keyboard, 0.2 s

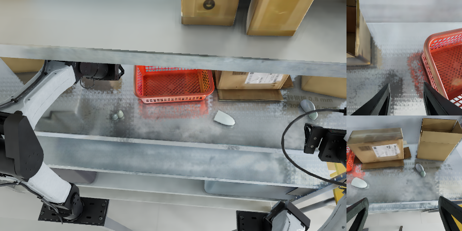R 370 509 253, 9 56 83, 99 -1 -11, 98. L -200 640 542, 29 78 56, 96 -21 -20, 48. Camera 739, 0 87 50, 100 0 0

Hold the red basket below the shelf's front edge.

L> f1 w3 l1
